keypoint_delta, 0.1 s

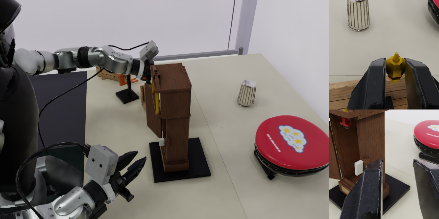R -59 459 414, 65 -1 76, 76 0 -65, 21. L 16 493 788, 95 30 8, 11 -6 -99, 13. Camera 679, 0 63 78, 100 1 0

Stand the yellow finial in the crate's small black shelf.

R500500500497500503503500497 L501521501499498505500498496
